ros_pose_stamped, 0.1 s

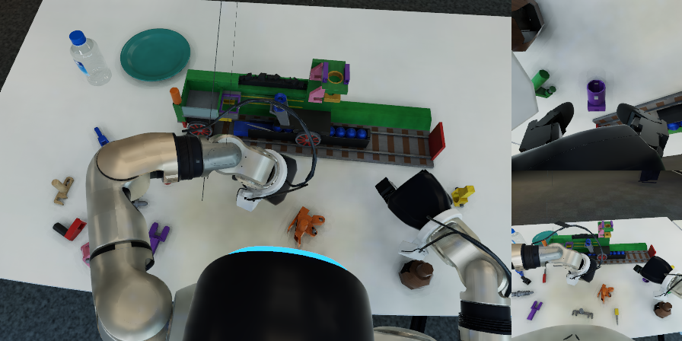R 282 -236 61, 41 -24 -88, 51 86 0, 55, tips -18 46 134, -20 111 132, -51 38 63. L 284 74 72, 37 67 -65, -11 -66 -74, 14, tips 3 69 124, 4 90 130, 43 37 57. Camera -4 10 699, 44 6 -90, 14 -99 0
right_pose: {position: {x: 0.2822, y: -0.2365, z: 0.0613}, orientation: {x: 0.255, y: 0.935, z: -0.063, w: 0.238}}
right_gripper: {position: 0.0547}
right_thumb: {thumb_x: -0.0175, thumb_y: 0.0464, thumb_z: 0.1341}
right_index: {index_x: -0.0197, index_y: 0.1108, index_z: 0.1318}
right_middle: {middle_x: -0.0507, middle_y: 0.0383, middle_z: 0.0629}
left_pose: {position: {x: 0.2840, y: 0.0745, z: 0.0724}, orientation: {x: -0.898, y: 0.129, z: -0.149, w: 0.393}}
left_gripper: {position: 0.0140}
left_thumb: {thumb_x: 0.0027, thumb_y: 0.0694, thumb_z: 0.1241}
left_index: {index_x: 0.0040, index_y: 0.0903, index_z: 0.1302}
left_middle: {middle_x: 0.0427, middle_y: 0.0370, middle_z: 0.0572}

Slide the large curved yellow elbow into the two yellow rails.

right_pose: {position: {x: 0.2819, y: -0.2365, z: 0.0611}, orientation: {x: 0.256, y: 0.935, z: -0.063, w: 0.238}}
right_gripper: {position: 0.0524}
right_thumb: {thumb_x: -0.0176, thumb_y: 0.0458, thumb_z: 0.1341}
right_index: {index_x: -0.0198, index_y: 0.1114, index_z: 0.1318}
left_pose: {position: {x: 0.2983, y: 0.0723, z: 0.0745}, orientation: {x: -0.870, y: 0.138, z: -0.253, w: 0.400}}
left_gripper: {position: 0.0000}
left_index: {index_x: 0.0040, index_y: 0.0905, index_z: 0.1303}
